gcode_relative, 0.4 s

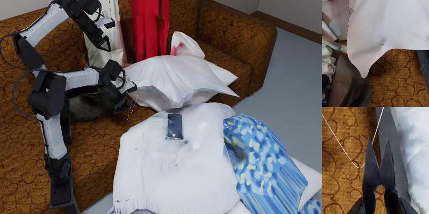R 296 88 262, 41 16 -90, 38 -93 1, 26. L 256 293 465, 48 13 -87, 27 -96 1, 98. Camera 219 -908 1144, 18 72 -67, 97 -24 0

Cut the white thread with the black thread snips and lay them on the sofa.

T1 G91 G1 X7.0 Y3.2 Z-0.1 A0.0 B0.0 C0.0 S27.1
